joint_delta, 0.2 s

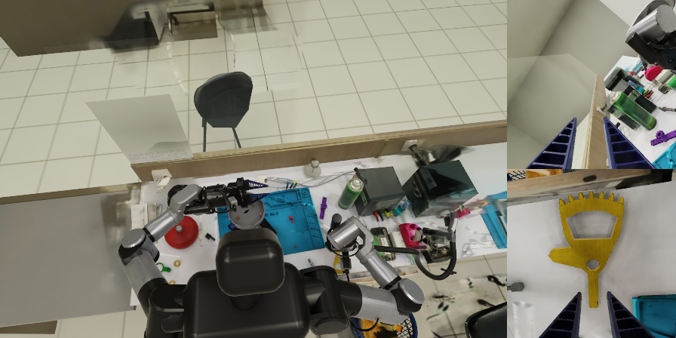R joints 11 -65 0 -125 -51 89 123, 212 -415 32, -5 -14 -99, 9 99 -14, 29. L joints -62 45 -57 -85 -4 -44 70, 390 -112 344, -9 -98 15, -62 -7 -78, 32. Camera -83 -35 1323, 50 -3 -86, -11 -99 -2

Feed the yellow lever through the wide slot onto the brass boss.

R498490516508498484505501 L500500500500500500500499
